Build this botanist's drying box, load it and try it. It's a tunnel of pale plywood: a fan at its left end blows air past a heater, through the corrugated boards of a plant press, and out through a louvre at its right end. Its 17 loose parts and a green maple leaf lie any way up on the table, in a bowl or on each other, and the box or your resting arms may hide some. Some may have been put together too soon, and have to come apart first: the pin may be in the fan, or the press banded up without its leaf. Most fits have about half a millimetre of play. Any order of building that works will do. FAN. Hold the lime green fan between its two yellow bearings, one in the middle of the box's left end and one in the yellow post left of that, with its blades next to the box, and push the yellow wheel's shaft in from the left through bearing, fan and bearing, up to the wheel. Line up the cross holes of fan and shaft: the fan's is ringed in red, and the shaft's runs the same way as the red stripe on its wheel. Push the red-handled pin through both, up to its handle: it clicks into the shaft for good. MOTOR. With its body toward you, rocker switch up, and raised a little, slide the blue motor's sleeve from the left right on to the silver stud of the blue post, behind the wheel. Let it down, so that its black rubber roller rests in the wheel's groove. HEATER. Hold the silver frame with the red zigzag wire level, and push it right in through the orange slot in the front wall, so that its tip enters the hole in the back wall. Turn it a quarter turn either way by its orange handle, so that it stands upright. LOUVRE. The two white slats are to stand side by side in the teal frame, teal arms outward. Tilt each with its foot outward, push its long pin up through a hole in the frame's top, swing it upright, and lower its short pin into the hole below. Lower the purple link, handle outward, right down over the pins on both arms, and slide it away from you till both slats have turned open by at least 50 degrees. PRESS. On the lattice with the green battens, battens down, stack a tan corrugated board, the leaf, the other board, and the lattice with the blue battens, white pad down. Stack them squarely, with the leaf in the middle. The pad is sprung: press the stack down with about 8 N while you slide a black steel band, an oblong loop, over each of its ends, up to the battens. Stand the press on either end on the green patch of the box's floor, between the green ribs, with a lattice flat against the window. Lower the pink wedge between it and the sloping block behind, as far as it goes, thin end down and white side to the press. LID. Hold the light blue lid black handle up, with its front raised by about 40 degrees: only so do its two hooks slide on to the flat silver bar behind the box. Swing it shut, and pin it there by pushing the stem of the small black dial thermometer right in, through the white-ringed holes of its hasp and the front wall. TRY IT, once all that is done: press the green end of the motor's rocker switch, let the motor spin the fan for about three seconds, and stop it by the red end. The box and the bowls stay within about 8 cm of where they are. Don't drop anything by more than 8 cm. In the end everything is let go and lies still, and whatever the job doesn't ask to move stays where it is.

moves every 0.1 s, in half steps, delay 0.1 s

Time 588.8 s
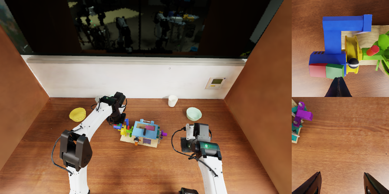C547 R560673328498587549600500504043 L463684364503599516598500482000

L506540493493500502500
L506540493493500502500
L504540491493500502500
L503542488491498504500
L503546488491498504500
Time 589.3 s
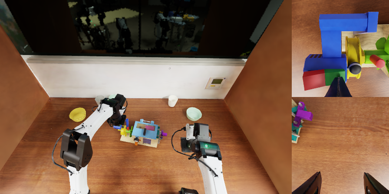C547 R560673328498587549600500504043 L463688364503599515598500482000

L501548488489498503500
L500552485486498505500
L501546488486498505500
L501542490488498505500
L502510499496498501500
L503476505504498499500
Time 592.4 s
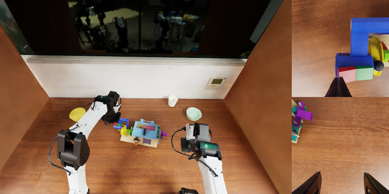C547 R560673328498587549600500504043 L455685366501599516598502482000

L513538491493502496500
L514542487491502496500
L516544486491502496500
L517540484489502495500
L515544481486502497500
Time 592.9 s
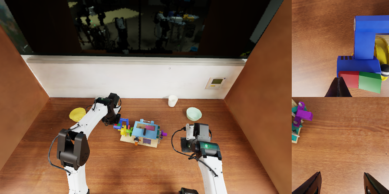C547 R560673328498587549600500504043 L454688366501599516598502482000

L515546481486500497500
L513550481485500496500
L514552479484500498500
L514554479482500497500
L515544483484500498500
L516534487486500497500
L514496493493500494500
L513460497502500492500
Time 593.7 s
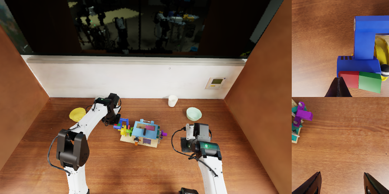C547 R560673328498587549600500504043 L454688366501599517598502482000

L514436502506500491500
L513416507511500490500
L514412512513502491500
L514416512510502492500
L514434510508502492500
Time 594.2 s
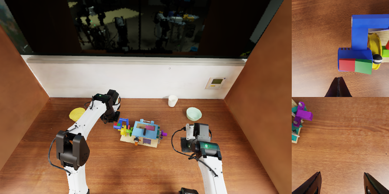C547 R560673328498587549600500504043 L454679365501599516598502482000

L515454512504502493500
L512484503
L510500501497502497500
L507506496
L507504496
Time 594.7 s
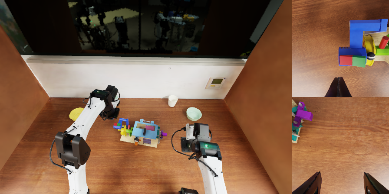C547 R560673328498587549600500504043 L455673366502598518598502482000

L507504496
L507502496
L507502496
L507502496
L507502496
L509500498
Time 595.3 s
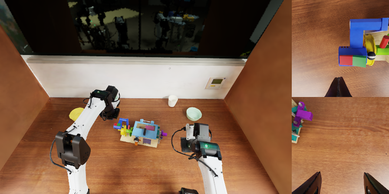C547 R560673328498587549600500504043 L454674366501599517598502482000

L507498498
L507498498
L504498499
hold
hold
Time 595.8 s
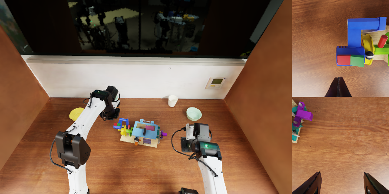C547 R560673328498587549600500504043 L455674366503599516598500482000

hold
L515500491
L529502483504500501500
L540514481
L546516481
L533510486506494500500
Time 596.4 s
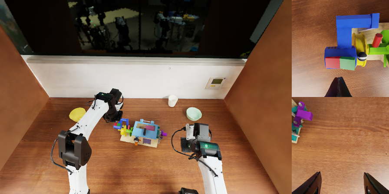C547 R560673328498587549600500504043 L461680364504599515598499479000

L519508488504492501500
L504508491504492501500
L501512496503494503500
L497518495499496504500
L497522495499496504500
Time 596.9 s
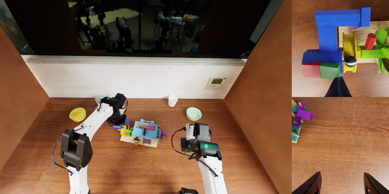C547 R560673328498587549600500504043 L464686362504599514598499481000

L497532495497496505500
L496542493494496507500
L498540493494498507500
L496548491492498506500
L497554489490498508500
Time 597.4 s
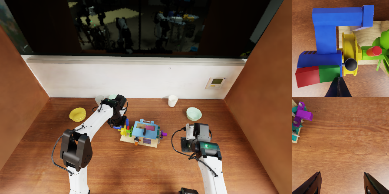C547 R560673328498587549600500504043 L464688362504599514598499481000

L495558486487498509500
L494562484485498509500
L494566482483498510500
L496524493492498506500
L499484506501496502500
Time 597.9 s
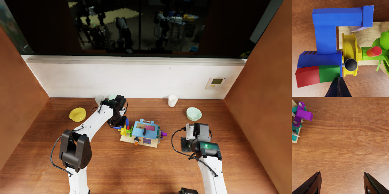C547 R560673328498587549600500504043 L464688362504599515598499481000

L495462511506496501500
L494442515510496501500
L495434521515496500500
L495436519515498500500
L494458515510498501500
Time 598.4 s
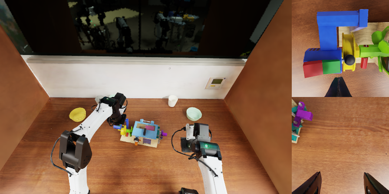C547 R560673328498587549600500504043 L464683363504599516598499481000

L495476511506498501500
L494490509
L494496509501498502500
L494500509
L494506509500498502500
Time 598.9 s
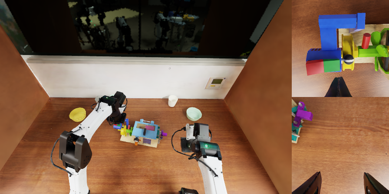C547 R560673328498587549600500504043 L464681363505598517598499481000

L492510506
L492508506
L492508506
L490508506
L490508506
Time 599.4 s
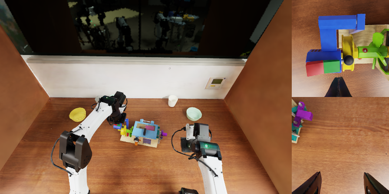C547 R560673328498587549600500504043 L464681363505598517598499481000

L490508506
L492508506
L493506504
L497502503
hold
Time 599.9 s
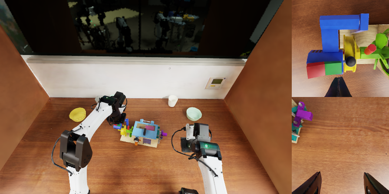C547 R560673328498587549600500504043 L464683364504599516598499482000

hold
hold
hold
hold
hold
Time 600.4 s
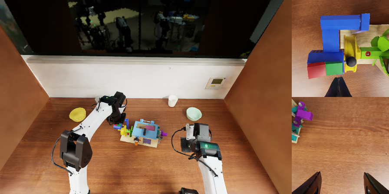C547 R560673328498587549600500504043 L464683364504599516598499482000

hold
L488502497498500500500
L475504494
L464506497
L460508496
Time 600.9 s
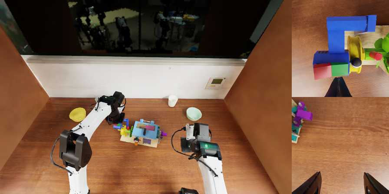C547 R560673328498587549600500504043 L461683364503599516599500483000

L471516493496504499500
L485526488494504499500
L499548481488504499500
L505564479485504500500
L506564477484502500500
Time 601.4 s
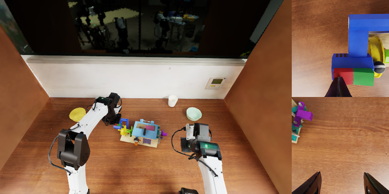C547 R560673328498587549600500504043 L456688365502599515598501482000

L506568475484502500500
L507570473481502501500
L507574471479502501500
L506576470479502503500
L504578470477502502500
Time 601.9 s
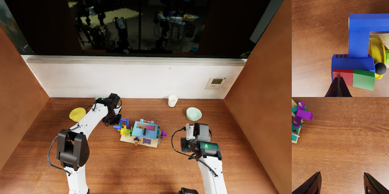C547 R560673328498587549600500504043 L456688365502599516598501482000

L504580468475502502500
L504584468475502502500
L506560477479502501500
L507538487485502500500
L507504489490502499500
L506472491497502497500
L506450493
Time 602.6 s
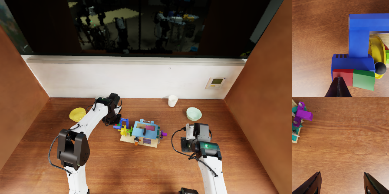C547 R560673328498587549600500504043 L456688365502599514598501482000

L506428501505502495500
L508434510505502495500
L506454510501502496500
L506464508
L505464505
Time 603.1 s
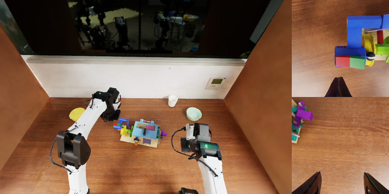C547 R560673328498587549600500504043 L455677365502599515598501482000

L504466501503500497500
L504468499507500496500
L504480493
L504480493
L504480493
L504480493
L504480493
L506480493
L504480493
L503482495
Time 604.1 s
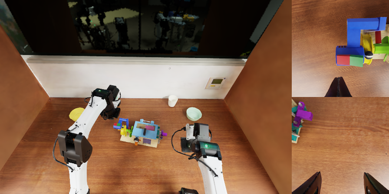C547 R560673328498587549600500504043 L455674366501599515598501482000

L503488495
L503496495
L503502497
L500506498
L500504498
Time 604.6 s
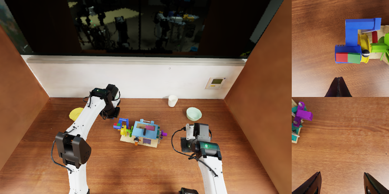C547 R560673328498587549600500504043 L456671366503599517598500482000

L500504498
L500504498
L500504498
L500504498
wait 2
L505490472498500500518
L508478446498500500518
L506474454500500500512
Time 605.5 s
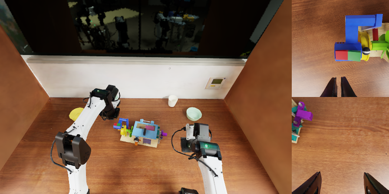C547 R560673328498587549600500504043 L455672362502599514598500482018

L509450449506500500527
L507440440507500498527
L505426425509500498527
L505416425513500497515
L503440447509500498508
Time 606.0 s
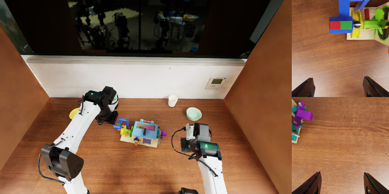C547 R560673328498587549600500504043 L456658348505598519598499482058

L500472469
L500496485
L499502487495500503500
L499500487
L500500494
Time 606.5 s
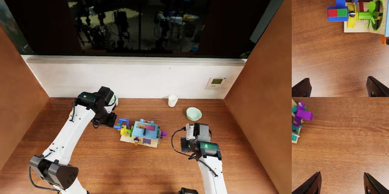C547 R560673328498587549600500504043 L456654344505598520598498483059

hold
hold
hold
hold
hold
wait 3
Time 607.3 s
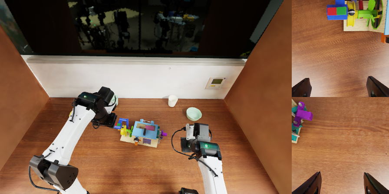C547 R560673328498587549600500504043 L456654343505598519598498482059

hold
hold
hold
hold
hold
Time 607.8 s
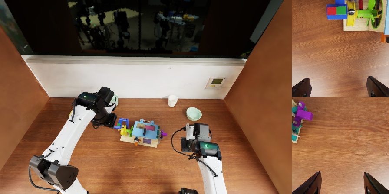C547 R560673328498587549600500504043 L456654343505598519598498482059

hold
hold
hold
hold
hold
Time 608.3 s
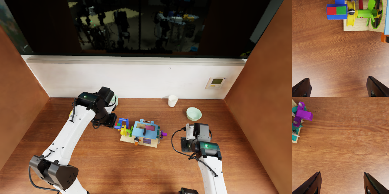C547 R560673328498587549600500504043 L456654343505598519598498482059

done
